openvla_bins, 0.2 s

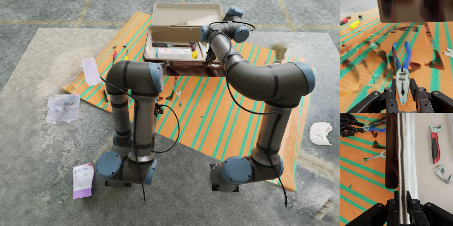R 227 -315 1132, -33 58 74, 5 -77 63, 16. L -102 -49 1178, 5 -48 88, 100 4 -3, 30. Camera 1034, -1 -48 -88

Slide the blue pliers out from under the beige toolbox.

128 128 128 128 128 128 0 128 137 125 128 128 128 1
